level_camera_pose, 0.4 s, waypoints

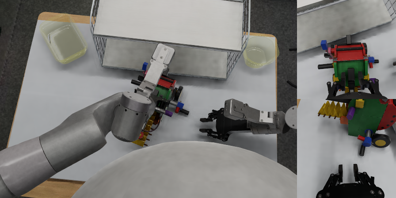R 163 982 251, -83 55 10, 10 -4 99, 23. L 14 886 305, 19 86 47, 93 0 -38, 27. Camera 1021, 0 95 32, 100 0 0
R541746313417555510510496599023 L504722326519586547593500462027

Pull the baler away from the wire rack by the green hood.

R541746313417556510510496599024 L504723328519586548592500462000
